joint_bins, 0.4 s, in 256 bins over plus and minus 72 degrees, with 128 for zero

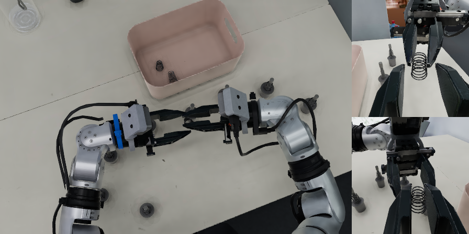R joints -25 -38 -3 -4 30 24 68, 303 -86 168, 27 95 -17, 96 -28 -1, 14. L joints -52 17 -24 27 -27 10 -69, 303 -74 157, -12 -99 -6, -99 12 1, 33. Camera 73 17 954, 29 -10 -95, -32 -95 0

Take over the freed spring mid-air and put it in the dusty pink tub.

113 124 131 126 124 158 102 0 129 130 125 109 130 147 146 108
